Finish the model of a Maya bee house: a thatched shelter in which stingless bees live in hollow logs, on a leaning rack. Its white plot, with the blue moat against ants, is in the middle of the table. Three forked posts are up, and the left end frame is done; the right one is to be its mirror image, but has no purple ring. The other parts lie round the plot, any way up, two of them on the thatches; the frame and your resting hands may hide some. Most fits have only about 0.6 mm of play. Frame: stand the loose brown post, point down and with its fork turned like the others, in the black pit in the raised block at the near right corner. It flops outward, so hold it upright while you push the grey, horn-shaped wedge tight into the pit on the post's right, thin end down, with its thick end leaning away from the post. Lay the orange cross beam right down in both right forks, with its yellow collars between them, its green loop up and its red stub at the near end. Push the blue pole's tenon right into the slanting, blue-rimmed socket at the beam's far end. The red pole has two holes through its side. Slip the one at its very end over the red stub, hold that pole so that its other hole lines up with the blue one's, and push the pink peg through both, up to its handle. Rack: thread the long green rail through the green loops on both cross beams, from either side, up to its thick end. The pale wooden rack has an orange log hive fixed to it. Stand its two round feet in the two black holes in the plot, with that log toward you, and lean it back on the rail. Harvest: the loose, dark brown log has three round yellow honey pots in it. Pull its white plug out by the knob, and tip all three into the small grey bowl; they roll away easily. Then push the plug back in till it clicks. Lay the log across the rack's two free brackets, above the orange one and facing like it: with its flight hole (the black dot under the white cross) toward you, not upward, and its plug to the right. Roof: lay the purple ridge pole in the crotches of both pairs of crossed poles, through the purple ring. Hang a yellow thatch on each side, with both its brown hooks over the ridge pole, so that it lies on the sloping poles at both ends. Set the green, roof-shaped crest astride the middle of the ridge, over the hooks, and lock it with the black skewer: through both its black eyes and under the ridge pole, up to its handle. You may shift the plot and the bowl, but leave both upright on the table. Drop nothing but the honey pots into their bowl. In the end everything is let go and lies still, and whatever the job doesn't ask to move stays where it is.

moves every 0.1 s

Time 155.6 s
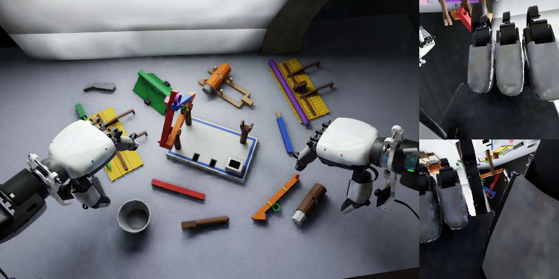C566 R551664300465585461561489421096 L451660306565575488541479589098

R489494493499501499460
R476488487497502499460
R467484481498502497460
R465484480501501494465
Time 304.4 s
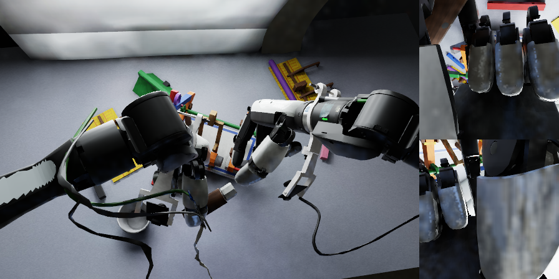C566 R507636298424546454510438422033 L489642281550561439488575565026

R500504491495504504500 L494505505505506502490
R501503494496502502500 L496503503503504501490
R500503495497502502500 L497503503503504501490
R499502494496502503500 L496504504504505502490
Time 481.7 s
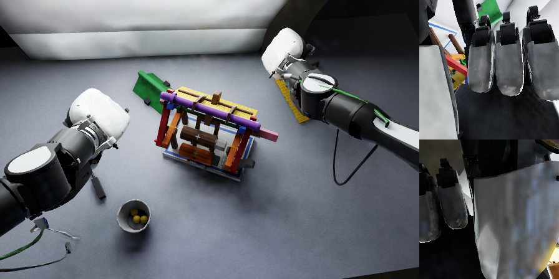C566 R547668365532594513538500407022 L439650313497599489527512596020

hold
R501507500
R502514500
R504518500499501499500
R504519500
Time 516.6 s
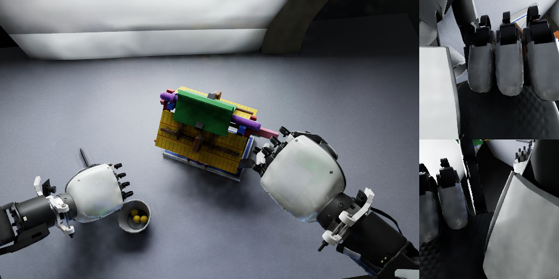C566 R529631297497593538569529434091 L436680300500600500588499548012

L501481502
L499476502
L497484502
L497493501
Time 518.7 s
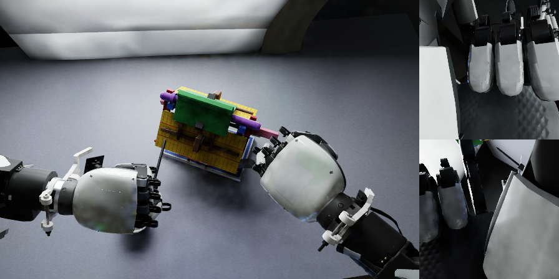C566 R529631297497593538569529434091 L470644289538592489590460482012

L518493498499510493492
L515497499500508494492
L514498500499507494492
L513499501499506495492
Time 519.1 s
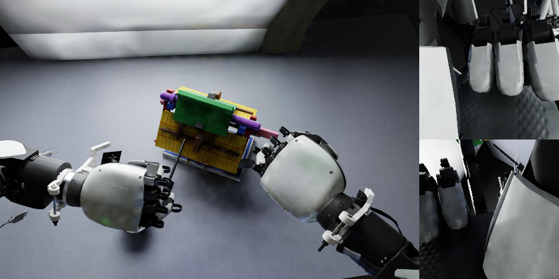C566 R529631297497593538569529434091 L476642289544588484584453473012

L512499501499505496492
L508500502499503497492
L506500505
L504500507
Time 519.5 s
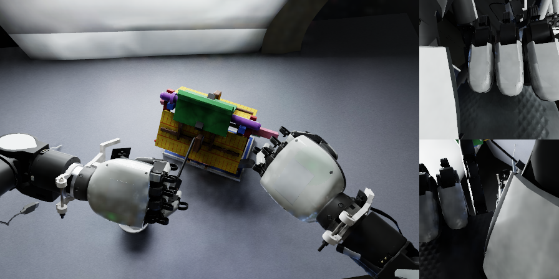C566 R529631297497593538569529434091 L479642290546587482582450470012

L505499507
L503500505500501499492
L502500503
hold
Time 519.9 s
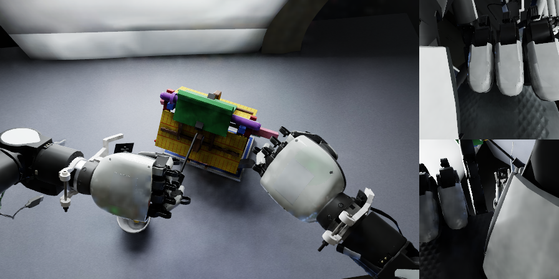C566 R529631297497593538569529434091 L480642291547586481581450470012

hold
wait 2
L499501500502500500492
L498502501504501499492
L498502500503501500492
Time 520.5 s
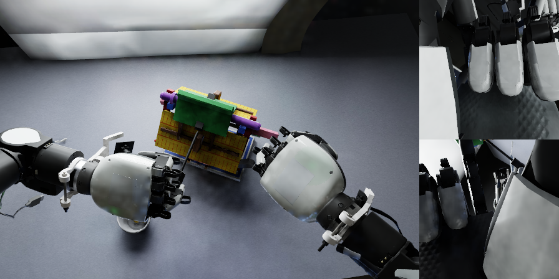C566 R529631297497593538569529434091 L480641292548586484580450468012

L498501500
L500501500
hold
hold
L500500501500499499492
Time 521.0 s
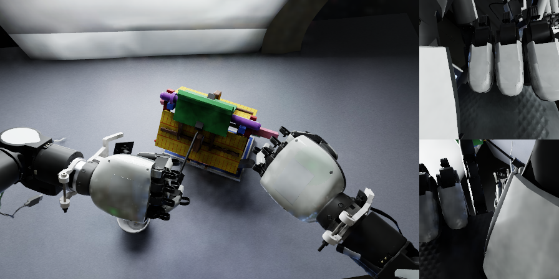C566 R529631297497593538569529434091 L479642292547587484580450467012

L501499503499499497492
L503499505
L504499507
L503500504
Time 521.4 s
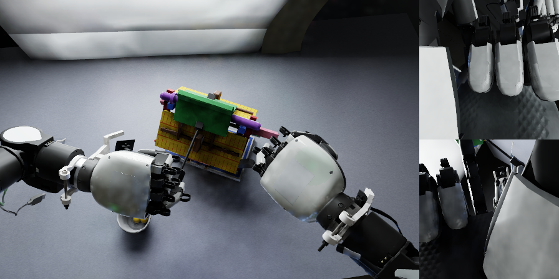C566 R529631297497593538569529434091 L480642293549586484579448468012

L503500505
L503500507
L502500506
L502501503
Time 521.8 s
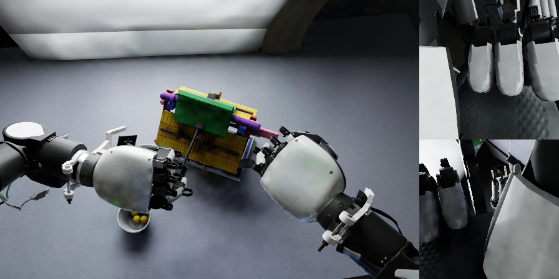C566 R529631297497593538569529434091 L481641295550585484579448468012

L501501500
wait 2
L502500505
L503500509
L505500511
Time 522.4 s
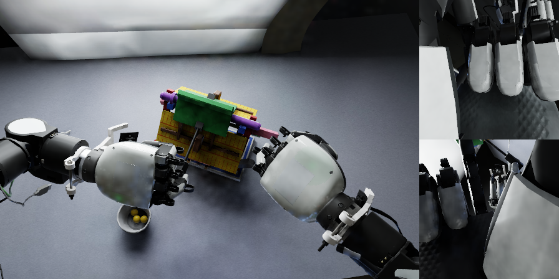C566 R529631297497593538569529434091 L481641297549585484579448468012

L505501511501500501492
L505501511
L504501511
L504501511
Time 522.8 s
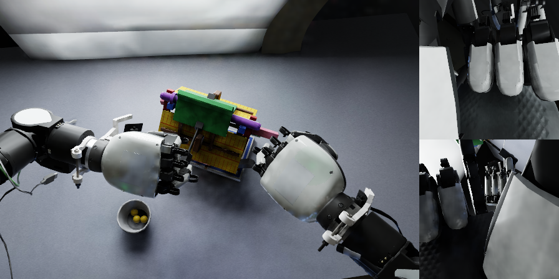C566 R529631297497593538569529434091 L483641301549586484580449468012

L505501511
L505501511
L504501511
L503501507
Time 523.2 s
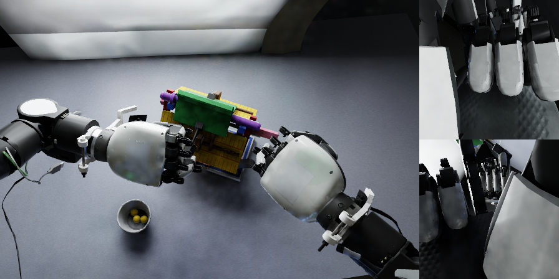C566 R529631297497593538569529434091 L485641305549586484579449468012

L502501506
L502501507
L503501507
L503501507
